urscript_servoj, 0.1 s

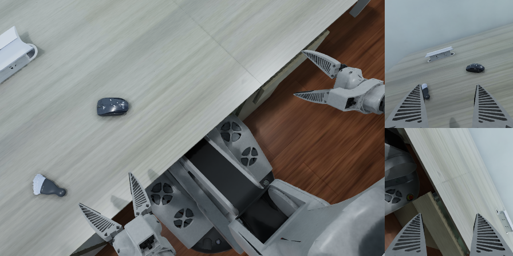R joints -174 -8 36 -155 -28 -1 18, 259 -365 55, 81 0 -59, 52 -46 72, 119. L joints 166 38 -21 -167 -23 22 30, 358 259 136, 93 1 -38, -10 -96 -27, 119. Camera 197 134 816, 20 -18 -96, -67 -74 0
servoj([-3.0375, -0.1318, 0.6251, -2.7071, -0.4843, -0.0088, 0.3106]) # right
rq_move(2) # right
servoj([2.9017, 0.6632, -0.3598, -2.9166, -0.3991, 0.3908, 0.5195]) # left
rq_move(2) # left

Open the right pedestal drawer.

servoj([-2.9902, -0.2412, 0.6189, -2.5304, -0.7112, 0.0748, 0.2747]) # right
